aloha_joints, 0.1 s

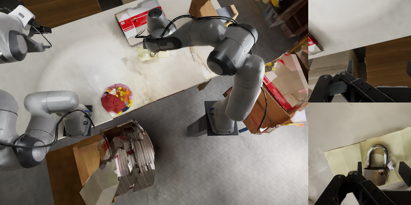R joints 56 22 -10 -115 6 137 49, 417 -36 118, -1 1 -100, 15 99 1, 64. L joints 2 -64 9 -160 4 126 4, 350 537 418, 50 1 -86, -2 100 -1, 88. Camera -247 -8 1247, 25 -2 -97, -2 -100 1
[0.036, -1.111, 0.150, -2.784, 0.070, 2.204, 0.074, 1.00, 0.982, 0.389, -0.180, -2.008, 0.103, 2.386, 0.859, 0.73]

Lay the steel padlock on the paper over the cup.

[0.036, -1.111, 0.150, -2.784, 0.070, 2.204, 0.074, 1.00, 0.989, 0.314, -0.191, -1.975, 0.063, 2.273, 0.882, 0.73]
